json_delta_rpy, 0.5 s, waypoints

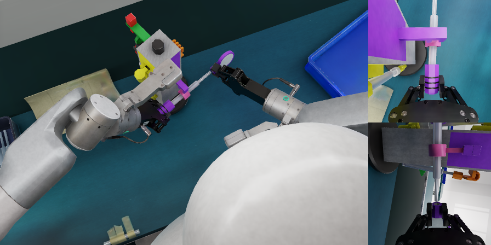R 398 -125 147, 83 52 -21, 16 15 98, 15. L 358 32 140, 17 -50 -85, -94 -34 2, 22. Camera 86 84 1034, 25 -10 -96, -37 -93 0

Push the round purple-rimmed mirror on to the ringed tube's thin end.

{"right": {"position": {"x": -5.2, "y": 8.3, "z": 3.2}, "rotation": {"roll": -0.9, "pitch": -1.6, "yaw": 0.2}, "grip": 0.00}, "left": {"position": {"x": -0.5, "y": 0.4, "z": -0.2}, "rotation": {"roll": 0.1, "pitch": 0.1, "yaw": 0.0}, "grip": 0.00}}
